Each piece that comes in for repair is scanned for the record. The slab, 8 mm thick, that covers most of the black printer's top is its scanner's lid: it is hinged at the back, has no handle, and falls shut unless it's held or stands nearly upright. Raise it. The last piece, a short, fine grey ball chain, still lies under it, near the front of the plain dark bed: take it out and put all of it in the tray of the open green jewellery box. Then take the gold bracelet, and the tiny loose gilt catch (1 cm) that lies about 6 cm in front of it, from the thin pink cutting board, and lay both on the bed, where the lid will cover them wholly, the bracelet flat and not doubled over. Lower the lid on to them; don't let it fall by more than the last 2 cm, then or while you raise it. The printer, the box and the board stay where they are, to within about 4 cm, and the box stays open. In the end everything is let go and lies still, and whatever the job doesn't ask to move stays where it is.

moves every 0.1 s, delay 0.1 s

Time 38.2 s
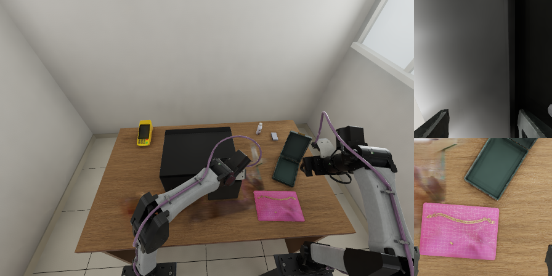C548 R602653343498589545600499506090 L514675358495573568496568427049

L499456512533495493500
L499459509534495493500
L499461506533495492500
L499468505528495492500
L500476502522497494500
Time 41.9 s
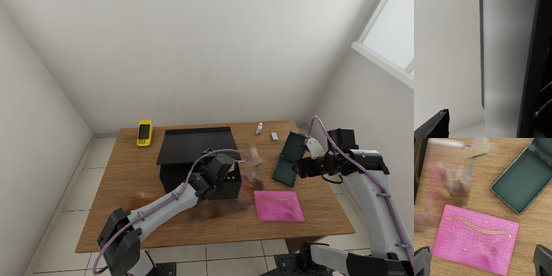C548 R590654345482586549596504528068 L500656364495539592503592461049

R468496508509483506495 L473469514
R467496509509483506490 L471467516
R466496509510482507491 L469467518
R468495508509483506495 L471469518
R468495508510483507491 L469467519
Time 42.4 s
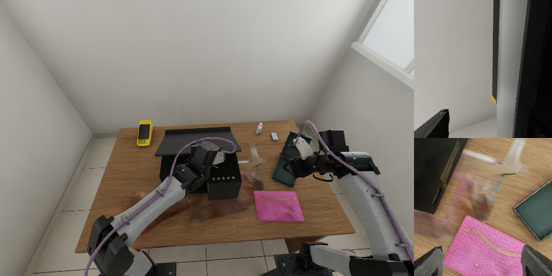C548 R580655347469581550589507545055 L490647368495540591503591460049

R466494509510482507491 L469467520
R468496508509483507495 L471470519
R466494508509483507491 L470469521
R465496509509482507491 L470470523
R467498509508483507495 L472473523
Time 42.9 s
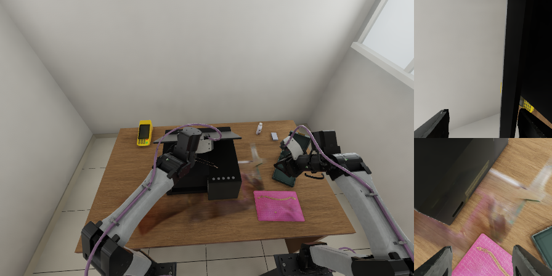C548 R569653349454574549578507562040 L478637374494540591504591460049

R467499510508482507490 L472476526
R466499510509482507491 L474483529
R467498508508483507495 L478489529498503502500
R466498508508482507491 L476492532498503502500
R467497508508482507491 L477495532497503502500
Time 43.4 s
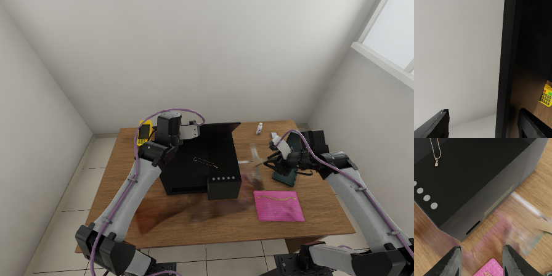C548 R558654351440566545564506577027 L465625381494537593505593463049

R469498507508483507495 L477497532497503502500
R477498505506487505500 L485502525497503502500
R480498503506489505491 L489505522497503502500
R481498503505489505491 L491506521497503502500
R481499503504490504495 L489505522497502501500
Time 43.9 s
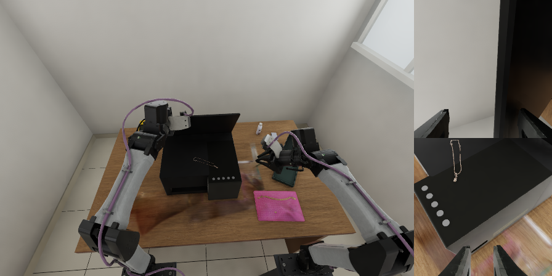C548 R550653354430560539551503586014 L458620388494537593504593463049

R483500502503491504500 L487506522497501501500
R485499502503492504500 L489508519497501501500
R487497502503493504500 L491509518497502501500
R488498502503493503500 L492510518497502501500
R488499501502493503500 L492509518497501501500
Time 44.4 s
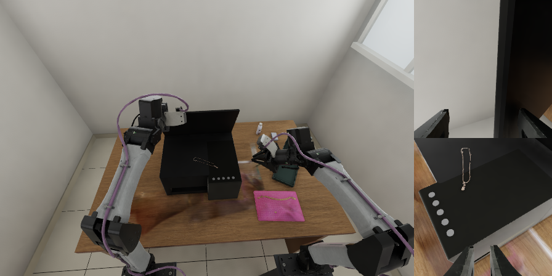C548 R546654354426557535545502589011 L454618391495537593505593463049

R488498501503493503500 L492509519497501501500
R490496501503494503500 L493510517497501501500
R492496501502495503500 L494511515497501501500
R493496501501496503500 L496513513497501501500
R494496501501497503500 L497513513497501501500
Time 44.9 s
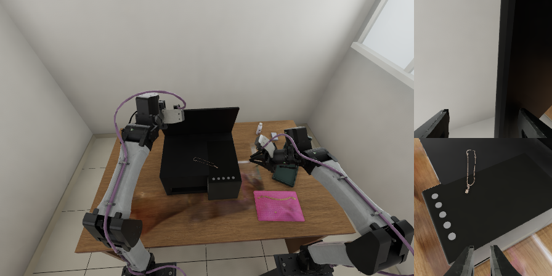C548 R544654355424557533541501591011 L452617393495537593505593463049

R494495501502497503500 L498513513497501501500
R495495501502497503500 L498513513497501501500
R495496500501498502500 L498513511497501501500
R497498500 L500511507
R498498500 L502504503
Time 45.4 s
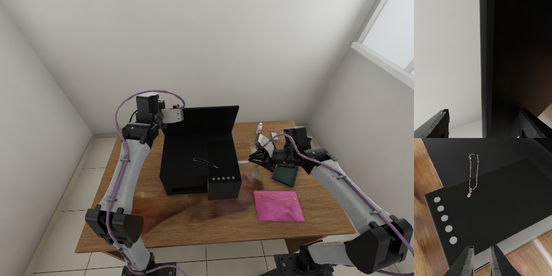C548 R543654355423555532539502592011 L450620395494539592504592461049

L503499500
L503498499
L503498499
L502498499
L502498499
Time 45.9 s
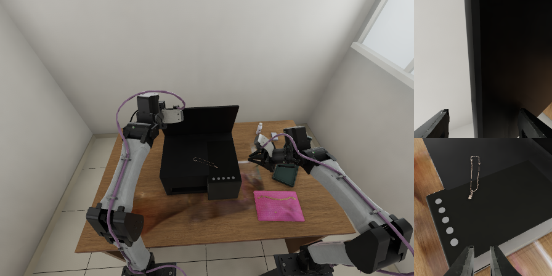C548 R542653355422554532538501592011 L451621396494540591503592460049

L502498499
L501498499
hold
R487506504498500495500
R474511508496501491500
R465518512494502487500
R480518509493505488500
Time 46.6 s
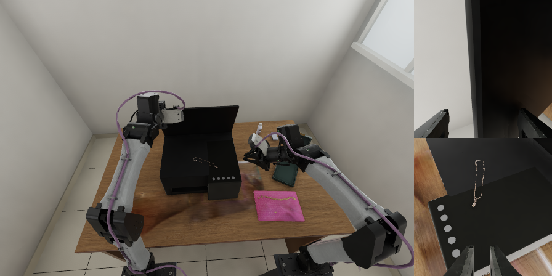C548 R535653356423557529535500594011 L451621396494540591503592460049

R484521511493507487500
R482521510492507485500
R474522514492507483500
R482521508492506486500
R485523507492507485500
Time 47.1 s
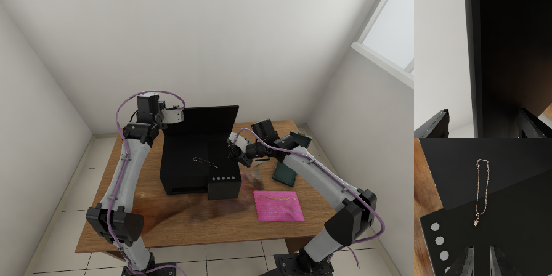C548 R520658359431568525534500594011 L451621396494540591503592460049

R485523507491507484500
R477522512492507483500
R484523506493506486500
R491526503492506486500
R496524503493506486500
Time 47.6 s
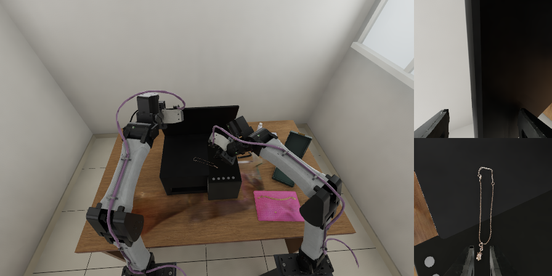C548 R508663362442578522536500593011 L451621396494540591503592460049

R494520507494506488500
R495522505494505488500
R500521499494504490500
R503519498495504492500
R506518499497504493500
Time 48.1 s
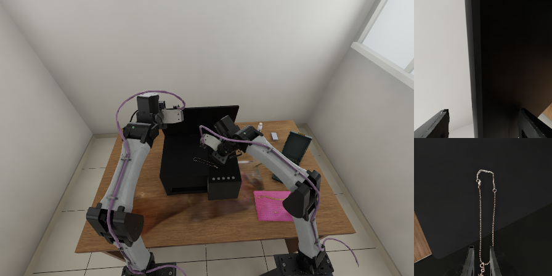C548 R502667365449584520538500593011 L451621396494540591503592460049

R505517501498504495500
R503519501498503495500
R502521502498503495500
R501522503498503496500
R501522503498503496500
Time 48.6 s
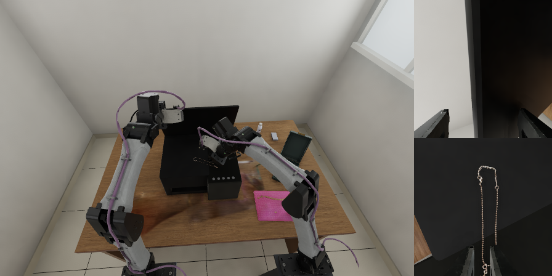C548 R501669365451585520539500592011 L451621396494540591503592460049

R503520503498503496500
R503516503498503496500
R504514502498502496500
R505514502498502496500
R505512502499502496500
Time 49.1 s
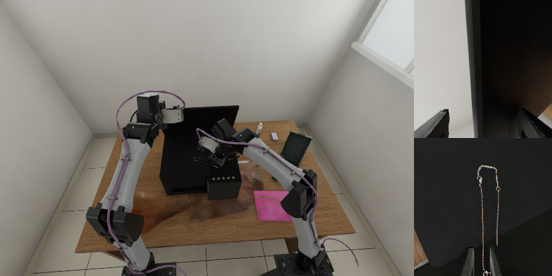C548 R500671365451585520539501592011 L451621396494540591503592460049

R505511501499502496500
R505510501499502497500
R504510500498502497500
R503507500
R501503500
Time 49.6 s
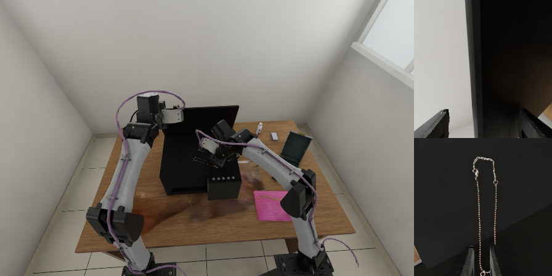C548 R501674365454586520541500591011 L451621396494540591503592460049

hold
R501499499
R501498499
R501498499
R501498499
hold
R500498500
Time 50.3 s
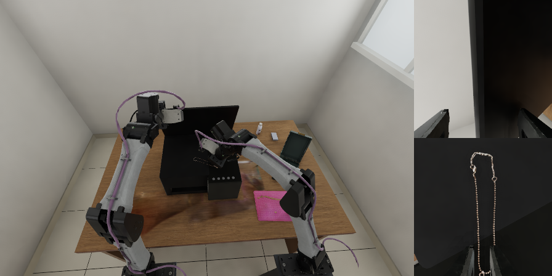C548 R502675365455587520541501591011 L451621396494540592503592460049

R500498500
R499498500
R499500500
R499503499
R499505499
R499507499
R498505499
R497502500502500502500
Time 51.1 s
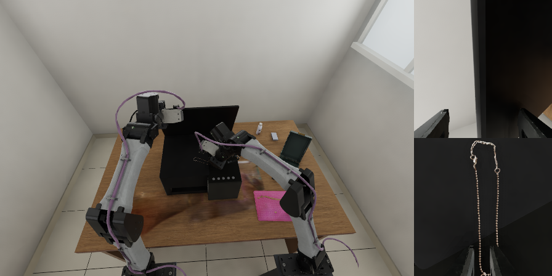C548 R502678365456588518541502591011 L451620396494540592504592460049

R497500500503500503500
R497498500503500503500
R497500500503500502500
R497502500
R497502500
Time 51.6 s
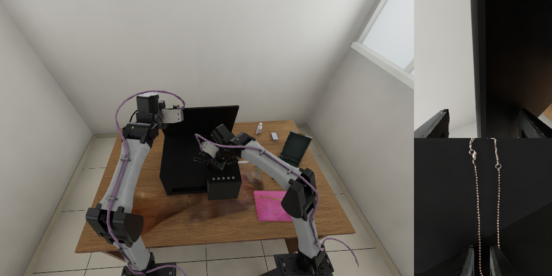C548 R502680365456588519542502591011 L451620396494540592504592460049

R497502500
R497502500
R497502500
R497502500
R497502500
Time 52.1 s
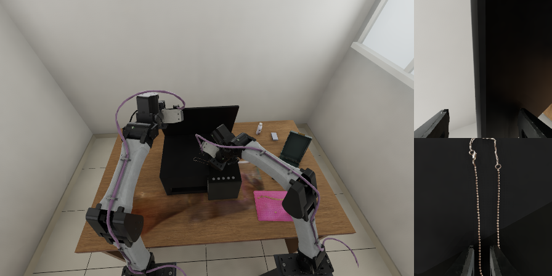C548 R502680365455587519542501591011 L451620396494540592504592460049

R497502500
R497502500
R498502500
R499502500
R499502499
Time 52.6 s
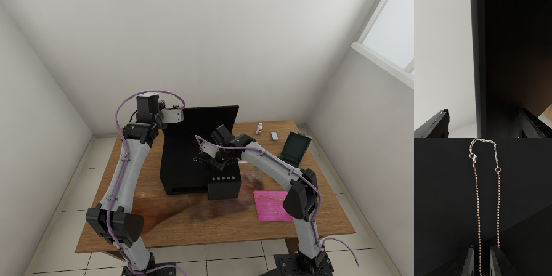C548 R502680365455587521542500591011 L451620396494540592504592460049

R499502499
R499502499
R499502499
R500502499
R500502499
hold
R500502499
R500502499
R500502499500499500489
R500502500500500500489
R501502502
R502502503
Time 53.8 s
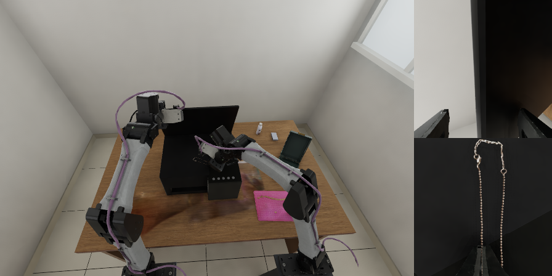C548 R501680364454587520541500591000 L451620396494540592504592460049

R502502503
R502502503
R502494502
R502487502
R502479503
R502472502
R504475500
R506482497
